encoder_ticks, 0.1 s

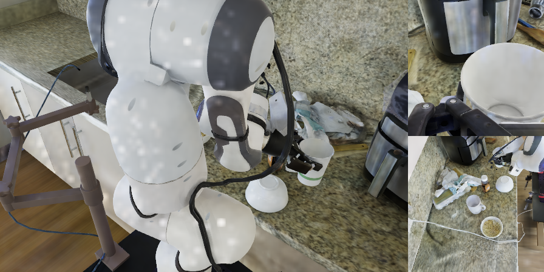R joints 16 -14 -3 -163 -103 127 -34, 448 -54 190, 62 -65 -44, -73 -69 -2, 82. Camera -265 -279 816, 59 51 -63, 65 -76 0
2232,1886,2012,196,880,3497,1657,82

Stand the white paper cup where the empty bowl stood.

2235,1870,2019,186,908,3487,1628,82
